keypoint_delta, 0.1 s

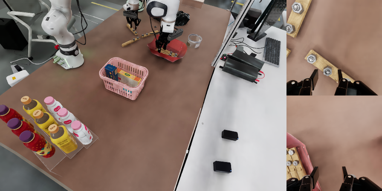R 174 673 906, -1 100 0, -74 -1 -67, 50. L -42 798 1387, 0 100 1, -93 -1 37, 43. Camera 852, 5 80 59, 100 -6 0

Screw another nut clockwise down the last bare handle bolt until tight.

R500500500503500503497500497 L501513502497500500506499497
